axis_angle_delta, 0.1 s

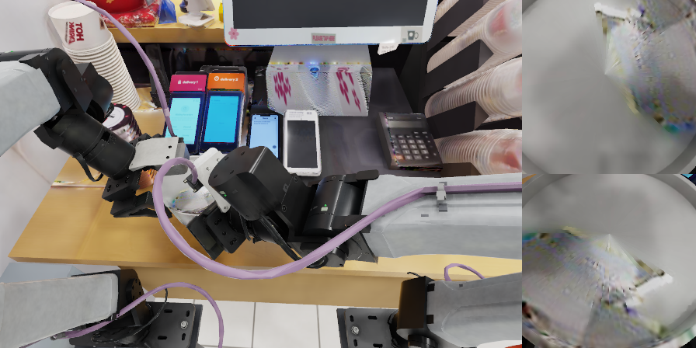R 156 94 164, 46 65 -61, 80 -60 -2, 82. L 182 176 172, 4 -48 -87, -100 -8 0, 83. Camera -83 -1 561, 62 4 -79, 3 -100 -2

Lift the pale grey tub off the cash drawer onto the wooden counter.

right position: 1.1 1.7 -0.9; rotation: 0.84 -0.53 -0.11 8.1; gripper: 8.2
left position: 0.2 -0.1 -3.0; rotation: -0.88 -0.27 0.39 2.4; gripper: 8.2
